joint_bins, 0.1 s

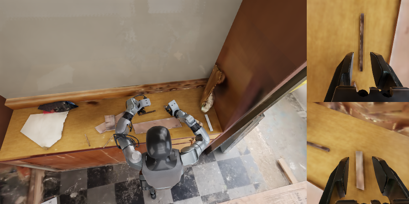R joints -50 -47 21 -9 61 51 -4, 382 -94 868, 73 43 -53, 51 -86 0, 36. L joints -94 42 -63 33 -19 42 -75, 370 83 871, 8 -40 -91, -98 -19 0, 27. Camera -130 32 1907, 48 -2 -88, -8 -100 -2

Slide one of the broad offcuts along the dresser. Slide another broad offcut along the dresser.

128 133 132 135 120 122 131 114 131 125 128 130 128 127 132 84
